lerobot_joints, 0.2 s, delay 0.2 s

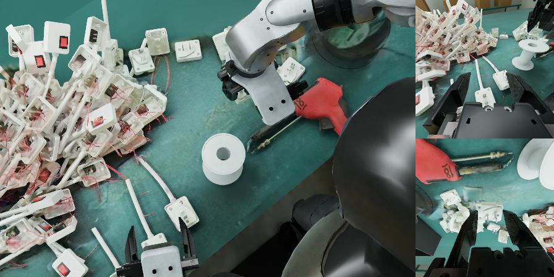R joints -103 -44 103 8 -5 -25 60, 290 -80 77, 9 -5 -100, 11 99 -4, 43. L joints 36 62 -13 -28 -33 -16 3, 199 159 66, 84 -41 -35, -46 -89 -7, 65. Camera 63 165 770, 27 -20 -94, -62 -78 -1
{"right_j1.pos": -102.7, "right_j2.pos": -44.4, "right_j3.pos": 103.4, "right_j4.pos": 8.1, "right_j5.pos": -5.4, "right_j6.pos": -24.8, "right_j7.pos": 59.7, "right_grip.pos": 53, "left_j1.pos": 35.6, "left_j2.pos": 61.6, "left_j3.pos": -13.1, "left_j4.pos": -28.2, "left_j5.pos": -32.7, "left_j6.pos": -16.1, "left_j7.pos": 2.8, "left_grip.pos": 79}

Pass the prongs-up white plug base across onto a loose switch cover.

{"right_j1.pos": -104.5, "right_j2.pos": -39.7, "right_j3.pos": 99.9, "right_j4.pos": 6.2, "right_j5.pos": -9.4, "right_j6.pos": -23.4, "right_j7.pos": 62.7, "right_grip.pos": 45, "left_j1.pos": 29.5, "left_j2.pos": 64.4, "left_j3.pos": -12.5, "left_j4.pos": -24.6, "left_j5.pos": -34.8, "left_j6.pos": -16.8, "left_j7.pos": -4.5, "left_grip.pos": 81}
